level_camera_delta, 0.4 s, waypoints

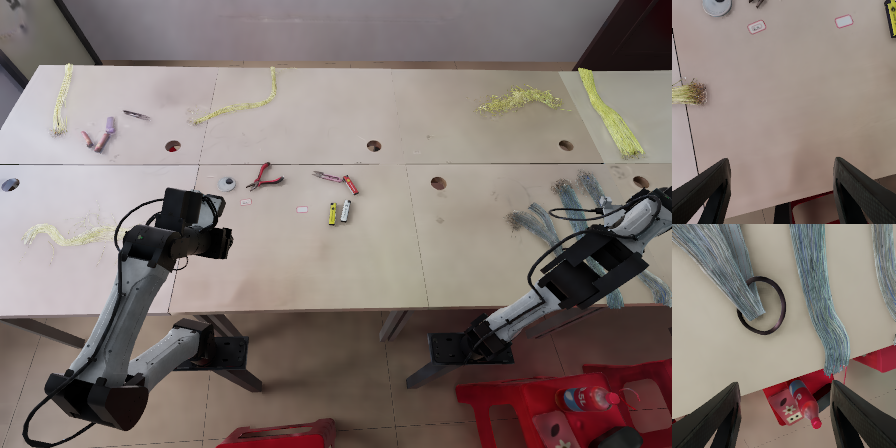R 692 818 404, 22 97 9, 96 -20 -19, 58. L -267 752 396, 10 86 50, 98 0 -20, 67. Camera 968, 2 86 50, 100 -2 0

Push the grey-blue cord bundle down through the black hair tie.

R487491501503497503501 L500500500500500500501
